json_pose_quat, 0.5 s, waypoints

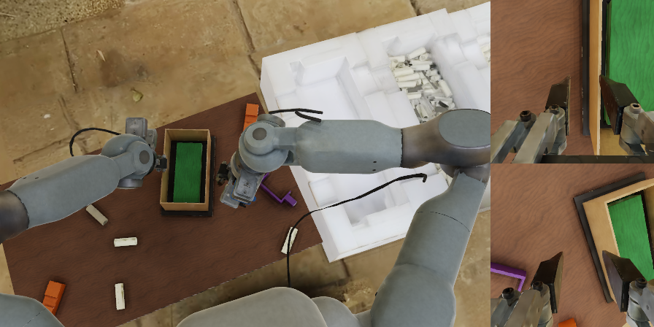R 396 -50 319, 7 26 -96, 54 80 26, 37. L 515 109 284, 24 -8 -97, -31 -95 0, 27. Camera 98 -5 1447, 29 -9 -95, -29 -96 0
{"right": {"position": [0.396, -0.050, 0.319], "rotation": [0.003, -0.287, -0.948, -0.138], "gripper": 0.037}, "left": {"position": [0.515, 0.109, 0.284], "rotation": [0.019, 0.980, -0.154, 0.128], "gripper": 0.027}}

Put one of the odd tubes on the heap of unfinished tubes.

{"right": {"position": [0.335, 0.044, 0.320], "rotation": [0.116, -0.508, -0.825, -0.220], "gripper": 0.036}, "left": {"position": [0.555, 0.144, 0.291], "rotation": [0.020, 0.979, -0.154, 0.129]}}
